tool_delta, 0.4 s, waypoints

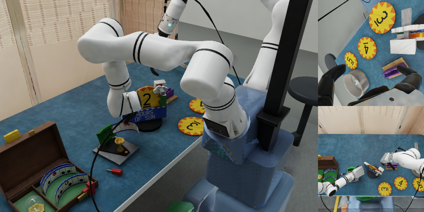R 37 528 1107, 54 84 2, -83 54 -12, 97, tips -1 72 143, -9 155 156, -18 81 95, -35 85 84, -51 84 72. L -129 674 903, -28 96 -1, 31 10 94, 2, tips -1 95 114, 20 103 151, 26 76 99, 42 76 86, 54 81 69. Camera 762, 0 55 84, 100 0 0

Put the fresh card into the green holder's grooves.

R500500500499500499505t500501499i500499500 L512499509514500478498i500500500
